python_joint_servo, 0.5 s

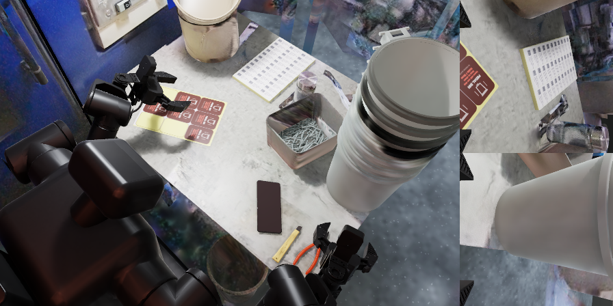R joints 5 -15 -21 -140 11 75 49, 478 -343 137, 78 22 -59, 27 -96 0, 108. L joints 0 11 22 -133 -28 66 -62, 484 347 136, 79 -21 -57, -28 -96 -4, 108. Camera 6 -367 1161, 35 37 -86, 72 -70 0
right.servo_j([0.081, -0.254, -0.366, -2.438, 0.193, 1.307, 0.852])
right.gripper.move(0.108)
left.servo_j([0.000, 0.194, 0.383, -2.329, -0.484, 1.156, -1.089])
left.gripper.move(0.108)

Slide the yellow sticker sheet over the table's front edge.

left.servo_j([0.029, 0.237, 0.397, -2.238, -0.416, 1.134, -1.045])
left.gripper.move(0.046)
